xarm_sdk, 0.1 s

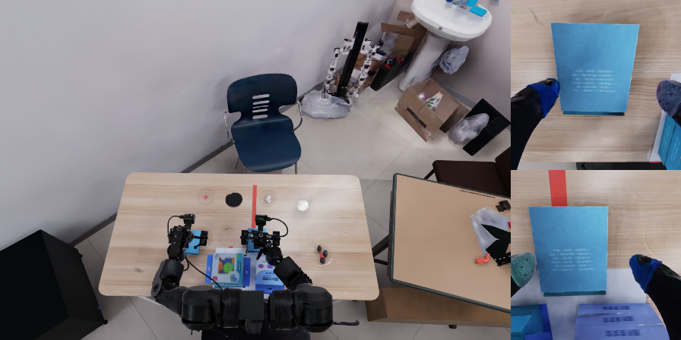R 329 -13 63, 36 0 -93, -2 -100 0, 92. L 312 287 74, 21 -1 -98, -6 -100 -1, 92. Camera -87 3 1370, 50 1 -86, 1 -100 0
right.set_servo_cartesian([328.8, -13.0, 63.3, -179.9, -20.9, -1.1])
right.set_gripper_position(840)
left.set_servo_cartesian([311.6, 287.3, 74.4, -179.6, -12.0, -3.3])
left.set_gripper_position(842)

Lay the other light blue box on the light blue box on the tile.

right.set_servo_cartesian([316.7, -60.2, 84.8, -180.1, -22.9, 1.0])
right.set_gripper_position(850)
left.set_servo_cartesian([314.8, 232.6, 90.0, -181.7, -14.2, -2.7])
left.set_gripper_position(850)
